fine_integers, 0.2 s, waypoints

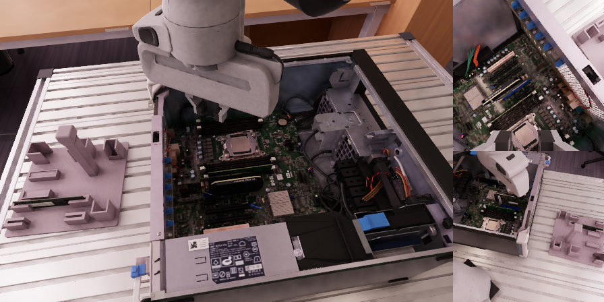R 311 92 193, 4 2 -100, -13 -99 -2, 21. Camera 595 219 510, -55 -20 -81, -32 95 -1
31062,9238,19314,-31150,2075,-572,2091

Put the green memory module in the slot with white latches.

35771,3001,20696,-30626,7037,11,2248
